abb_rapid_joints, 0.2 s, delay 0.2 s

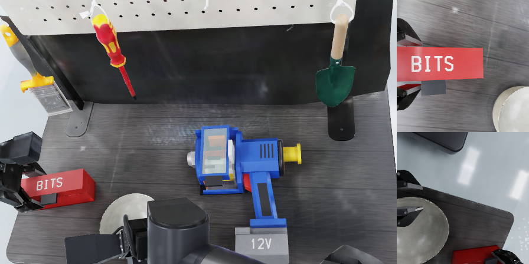R joints -40 -13 85 -77 3 31 35, 367 104 46, 7 48 -88, 94 26 21, 27. L joints -45 40 -72 -50 4 9 -53, 485 336 44, 6 -26 -96, -98 -21 0, 60. Camera 154 -200 856, 49 23 -84, 12 -97 -19
T_ROB_R: MoveAbsJ [-39.6,-12.9,84.9,-77.0,2.9,31.1,35.2], vmax, fine, tool0;
T_ROB_R: g_MoveTo 27.2;
T_ROB_L: MoveAbsJ [-44.8,39.9,-71.7,-50.2,4.2,8.7,-53.3], vmax, fine, tool0;
T_ROB_L: g_MoveTo 60.0;

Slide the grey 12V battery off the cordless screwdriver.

T_ROB_R: MoveAbsJ [-40.5,-20.4,83.0,-91.8,2.1,39.7,37.0], vmax, fine, tool0;
T_ROB_R: g_MoveTo 31.9;
T_ROB_L: MoveAbsJ [-45.5,47.7,-70.5,-64.0,5.7,15.4,-56.0], vmax, fine, tool0;
T_ROB_L: g_MoveTo 58.4;
